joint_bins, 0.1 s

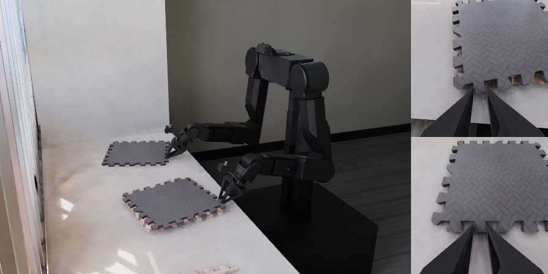R joints -6 1 9 -96 4 -27 59, 569 -222 16, 67 -22 -71, -32 -95 0, 25. L joints -4 -11 8 107 12 -1 -61, 514 297 31, 69 4 -72, 5 -100 -1, 24. Torso joints 187. Base. Camera 1088 1623 801, -33 -88 -34, -93 36 0

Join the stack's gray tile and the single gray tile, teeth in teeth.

128 128 128 128 128 128 129 0 128 128 128 129 128 128 126 0 128 128 128 128
